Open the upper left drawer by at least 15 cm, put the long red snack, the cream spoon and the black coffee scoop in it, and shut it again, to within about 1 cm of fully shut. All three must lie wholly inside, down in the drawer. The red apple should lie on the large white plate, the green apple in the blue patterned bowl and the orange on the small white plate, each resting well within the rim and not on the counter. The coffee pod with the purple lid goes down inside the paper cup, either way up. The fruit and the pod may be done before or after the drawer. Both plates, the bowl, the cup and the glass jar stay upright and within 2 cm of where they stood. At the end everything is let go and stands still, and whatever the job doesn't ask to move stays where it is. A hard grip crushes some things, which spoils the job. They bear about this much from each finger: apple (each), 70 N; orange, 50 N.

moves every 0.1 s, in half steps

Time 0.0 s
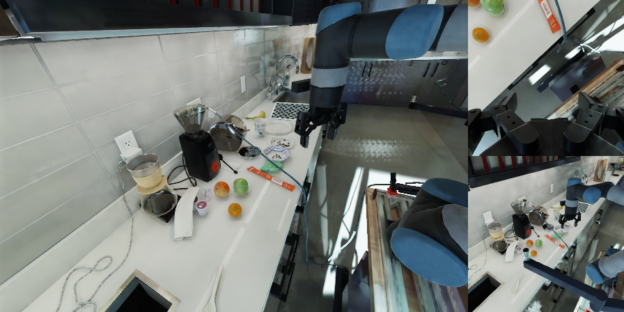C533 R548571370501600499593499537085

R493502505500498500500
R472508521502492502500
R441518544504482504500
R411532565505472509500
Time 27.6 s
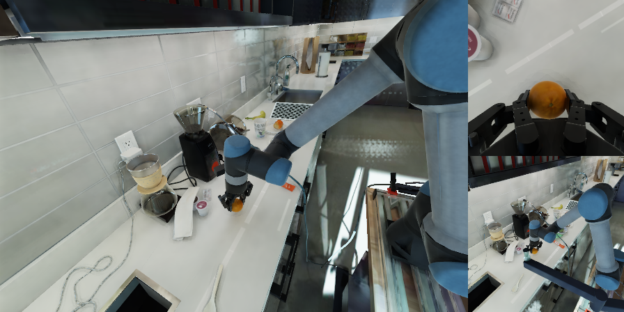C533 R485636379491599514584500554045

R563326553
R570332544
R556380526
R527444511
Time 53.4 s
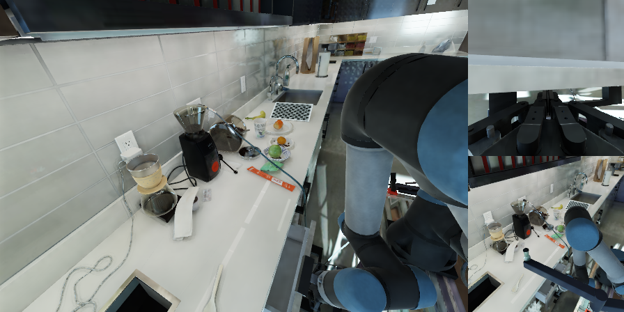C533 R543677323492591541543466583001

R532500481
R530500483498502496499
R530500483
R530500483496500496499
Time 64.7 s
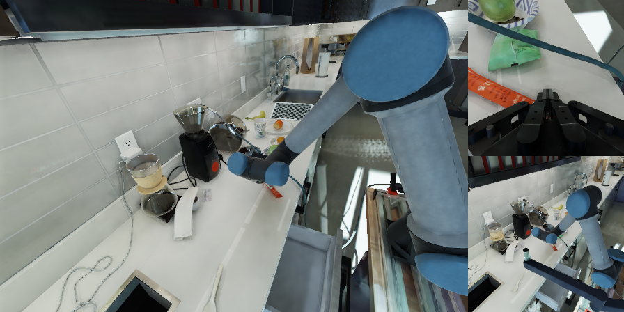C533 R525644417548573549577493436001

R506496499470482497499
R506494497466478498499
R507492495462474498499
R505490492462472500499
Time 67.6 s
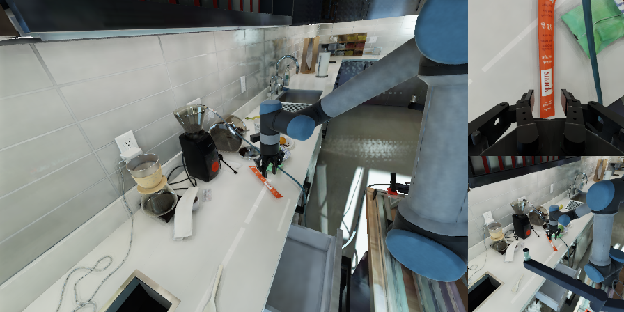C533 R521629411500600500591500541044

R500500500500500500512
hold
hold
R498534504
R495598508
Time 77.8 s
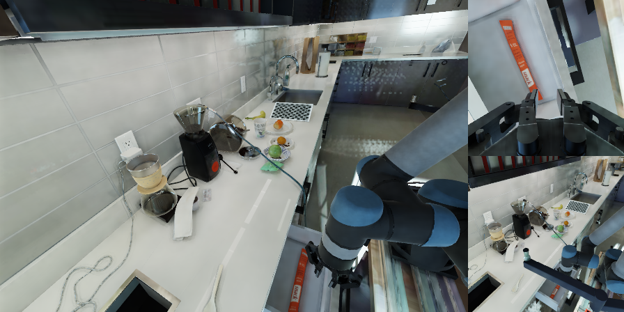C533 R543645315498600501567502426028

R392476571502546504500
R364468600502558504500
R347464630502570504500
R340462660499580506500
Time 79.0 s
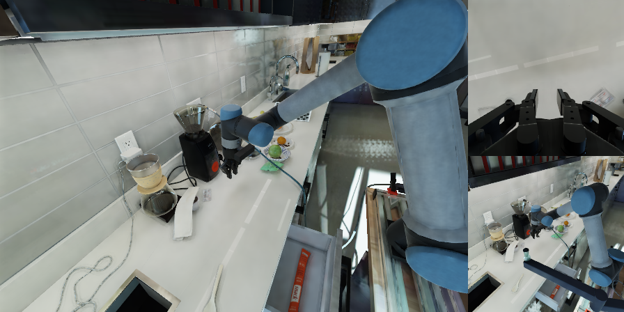C533 R480629418492599510432502427028

R495496674500556504500
R502498631500542504500
R505500581500526502500
R504502537500510502500
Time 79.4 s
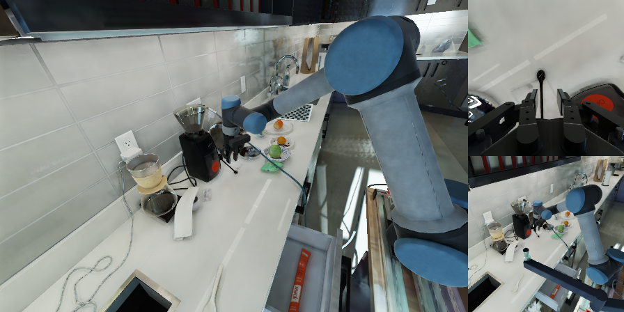C533 R480628440492599512416500446028

R503504510
R500504502
hold
hold
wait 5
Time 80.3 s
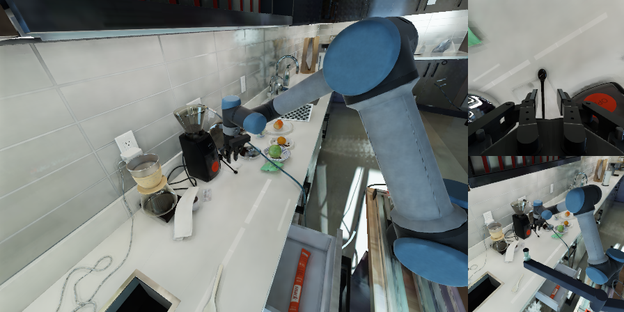C533 R480628440492599511416500446028

R499532512
R497592532
R496618536
R498578522
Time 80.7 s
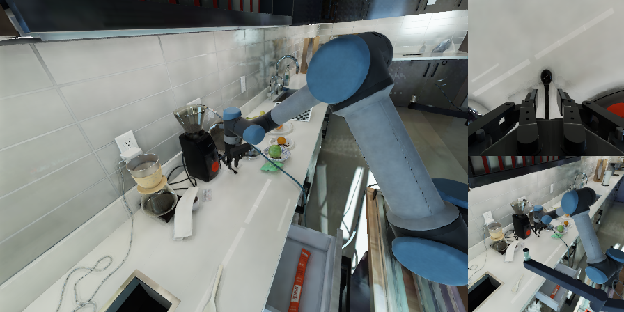C533 R480643445492599512416500446028

R499524506
hold
hold
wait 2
R500500500500498500490
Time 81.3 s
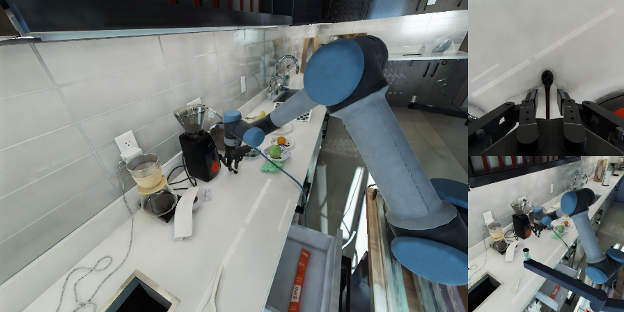C533 R479644445492599512416500446027

R500500500500498500490
R500502500500498500491
R500504500
R500504500
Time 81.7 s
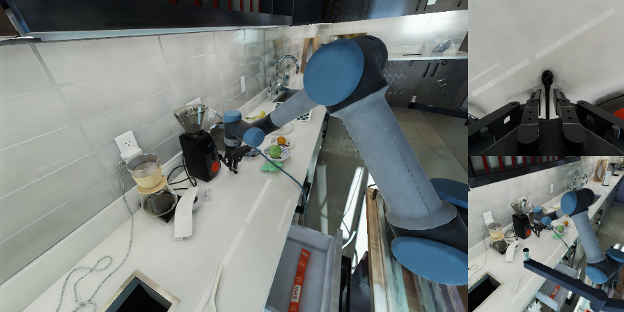C533 R479644445492599512416500445018

R500506500
R500504498500500500482
R500504498500500500482
R500502498500500498484
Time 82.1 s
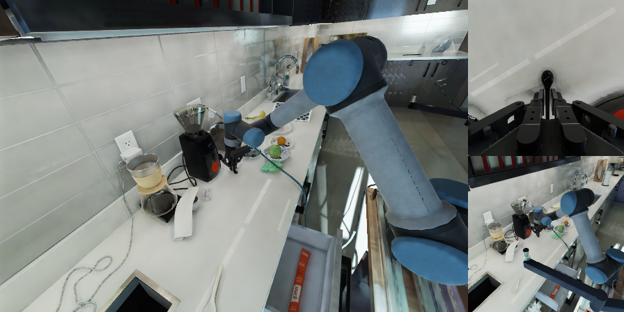C533 R479645446492599512416500445009

R500502498500500498491
R500502498500500500491
R502502498500500500491
hold
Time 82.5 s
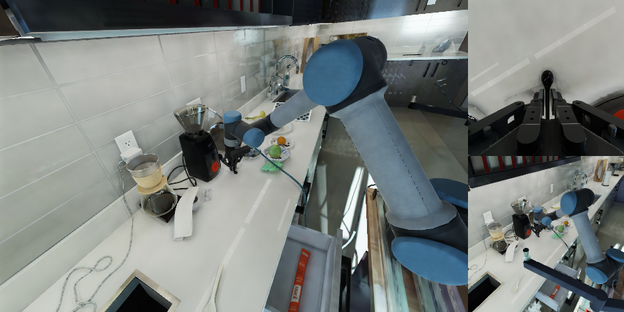C533 R479645446492599512416500445009

hold
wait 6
R509480489
R530428463498496498491
R560364428498492498491
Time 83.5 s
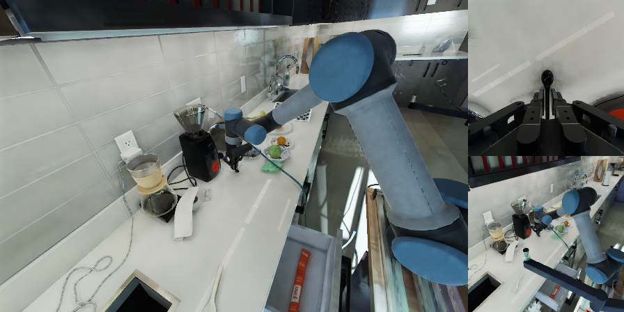C533 R483638441493599511417500444009

R588324397498488498491
R601326382500488500491
R596356390500490500491
R569406421500494500491
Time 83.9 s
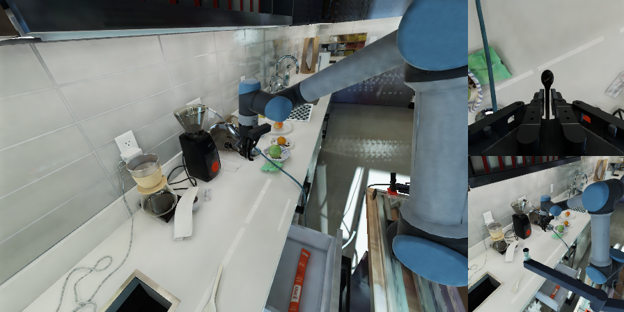C533 R500610422493599510421501439009

R532456463
R507488491
hold
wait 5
R501498492500496500491
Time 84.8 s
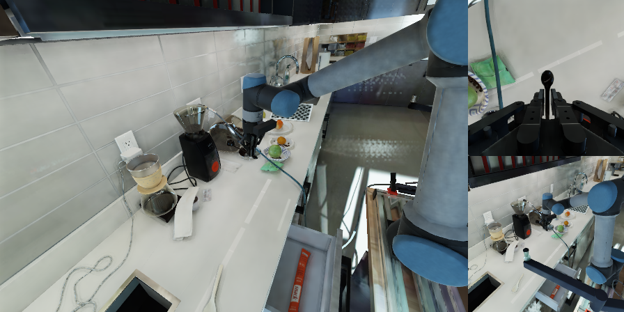C533 R502607419493599509422501438009

R507504471498488498491
R517512439496476496491
R528520406495462493491
R541526380493450493491
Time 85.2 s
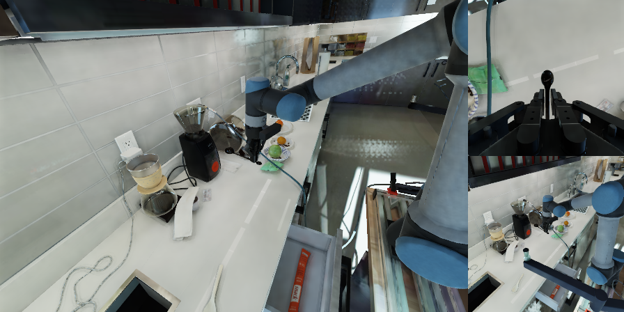C533 R506609407495600506433501425009

R554532359491442491491
R567540342489434491491
R578546333489428491491
R591550329487424493491
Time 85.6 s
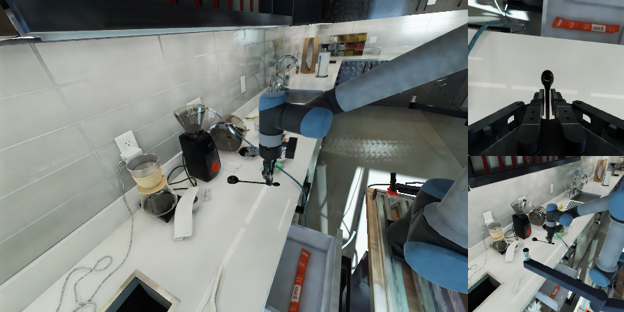C533 R519616378499600498470498405009

R599554330485424492491
R606558335485426494491
R611560345485428494491
R612558359484430496491
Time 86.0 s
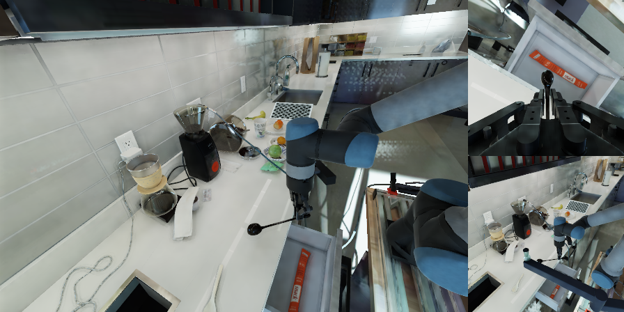C533 R538627348506599490517489402009

R608554377484436496491
R598550396486444498491
R583544417488454499491
R563534438490466499491
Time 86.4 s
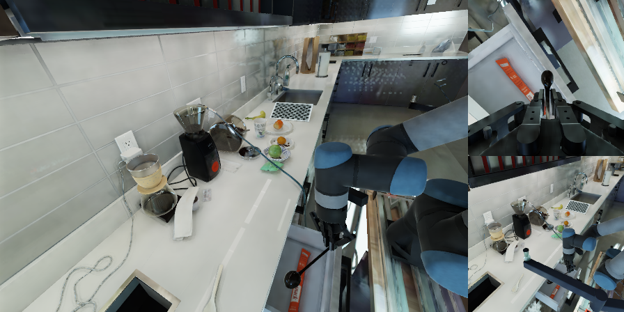C533 R555636330512598484549481415009

R540520462494480497491
R518510482498492498491
R507504495
hold
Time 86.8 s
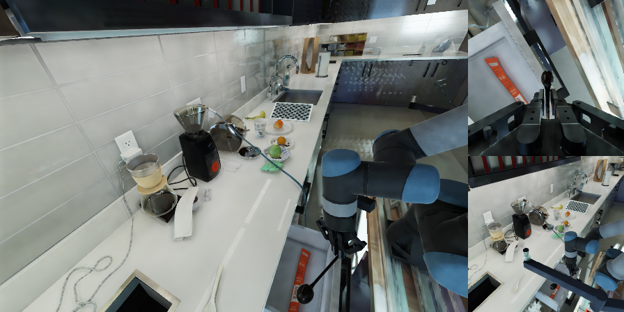C533 R558637327513598484554479418009

hold
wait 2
R500504502498498500491
R491514507498494500491
R480528516496486500491
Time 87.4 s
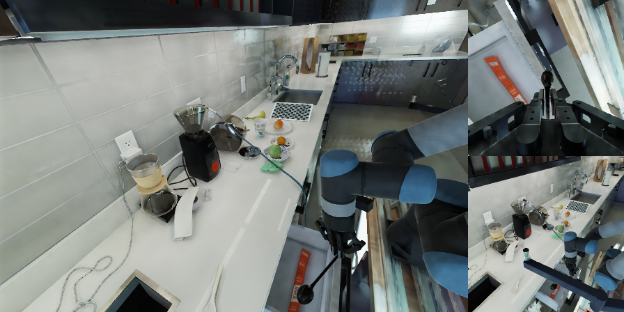C533 R558639328514598483556478420009

R471544525494480499491
R467558531492474499491
R464574534492470501491
R464588534490468501491
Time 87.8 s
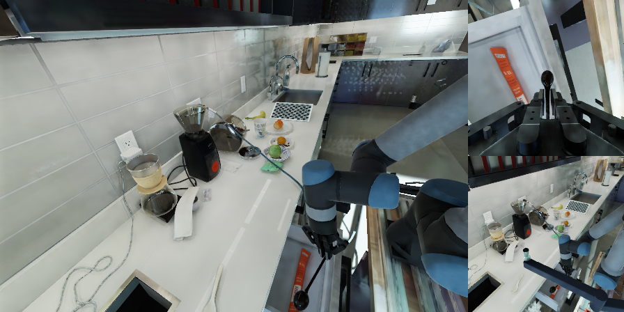C533 R552650333517597481568474431009

R470600533490466501491
R477606530488466501491
R487608523488466503491
R494604517488470503491
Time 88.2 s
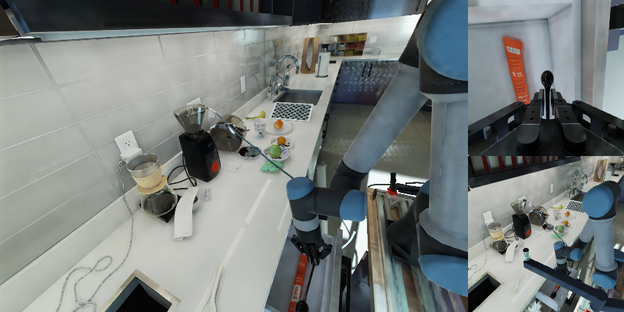C533 R549670337521595478581470450009

R501596512490472503491
R505584509492476501491
R508566505494482501491
R506542503496490502491
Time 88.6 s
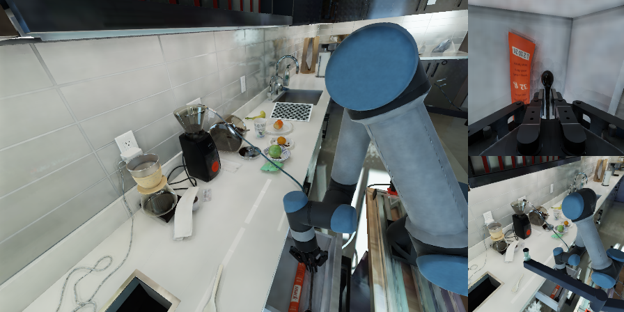C533 R550684338523594476588469463009

R500518502
R498504502
hold
hold
hold
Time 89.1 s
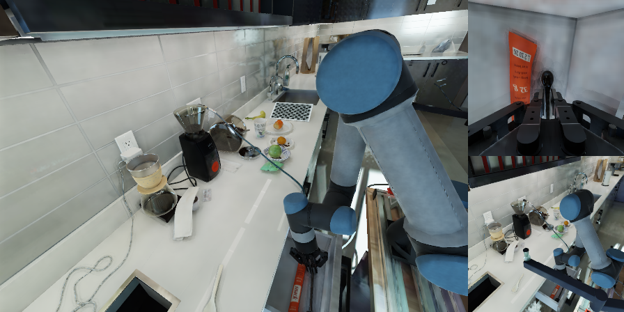C533 R550685338523594476588469465009

R498500502500500500519
R498498502500500500519
R498498500500500500519
R498498500500500500508
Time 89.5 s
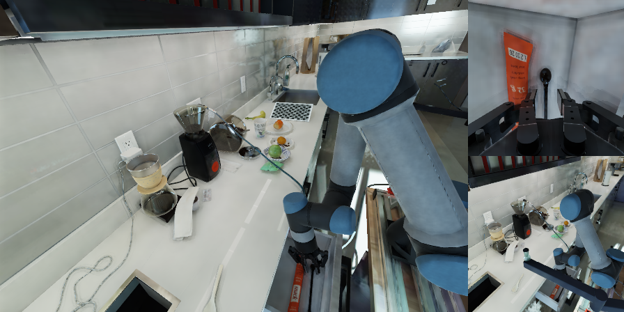C533 R550685339523594475588469465028

hold
hold
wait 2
R498494498
R497476494502498500500
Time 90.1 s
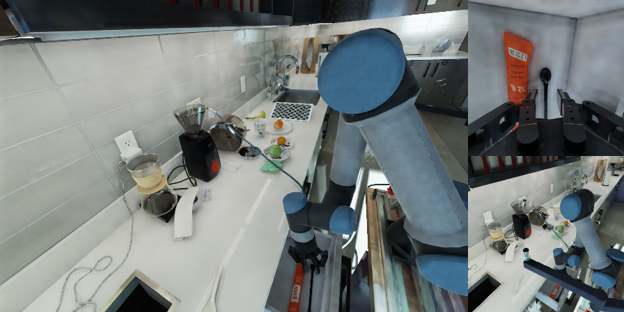C533 R550684338523594476588469465028

R493450487504498502500
R492424479506496503500
R495406469508494503500
R504396460508494505500
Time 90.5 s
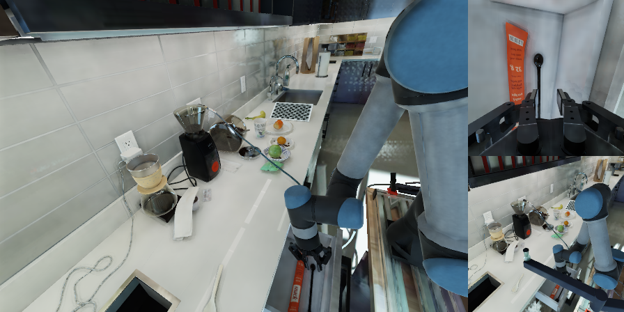C533 R548670334522595480590472466028

R513394453510494505500
R524398448508494505500
R532406447508492505500
R538418450508494505500
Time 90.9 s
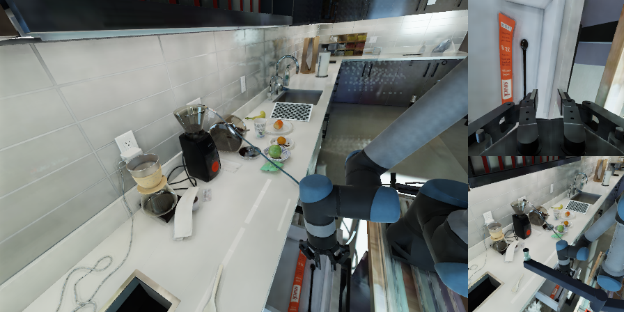C533 R553652325520597485592477469028

R537434458508496505500
R532452467506496505500
R524472479
R513488489
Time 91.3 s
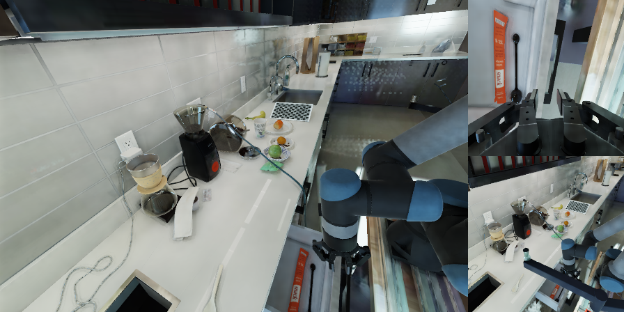C533 R557643320517598489593480470028

R506498497
hold
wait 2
R490498503
R457486509502498500500
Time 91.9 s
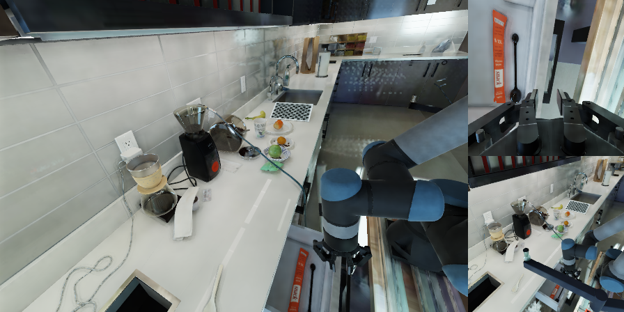C533 R556643320517598489593480470028

R408470516504496504500
R359456517507494507500
R322450513507492509500
R295450502509492511500
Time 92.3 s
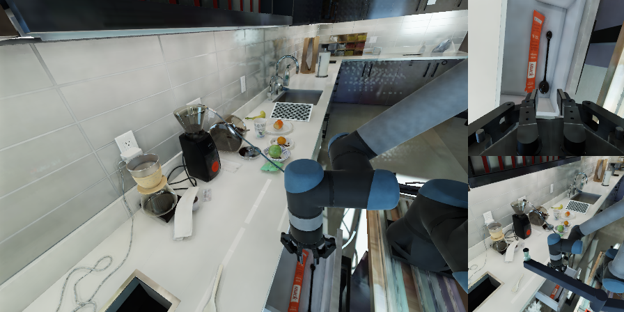C533 R530635322513599493595486473028

R280456488509492513500
R278464470509492513500
R288474455507490513500
R309484445505492511500
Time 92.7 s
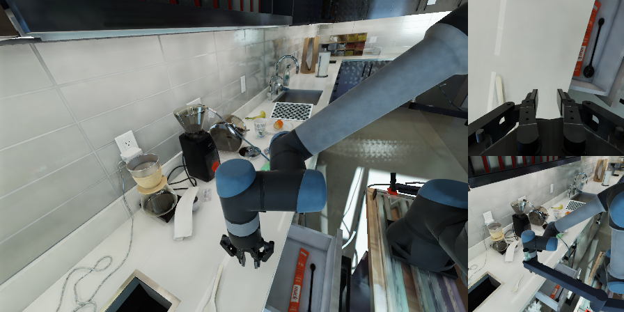C533 R490628316505600498597495478028

R339494442503492510500
R379498451503496506500
R425502466502496504500
R467502484
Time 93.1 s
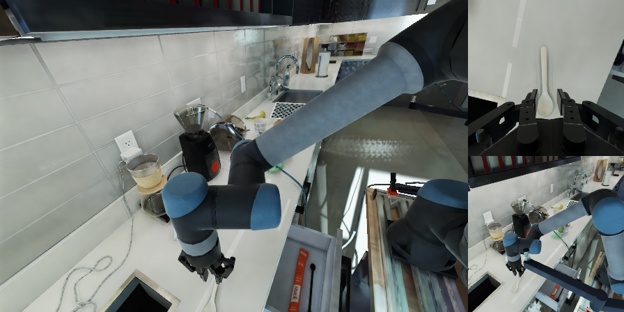C533 R470628308501600500598499481028

R492504497
R498502500
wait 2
R496538500
R496606498
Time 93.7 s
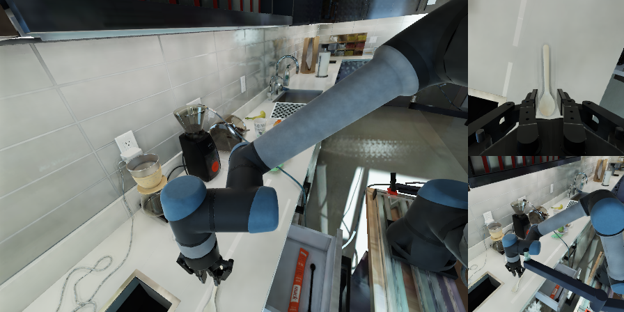C533 R469632308500600500598500481028

R498632496
R502586496
R502526498
hold
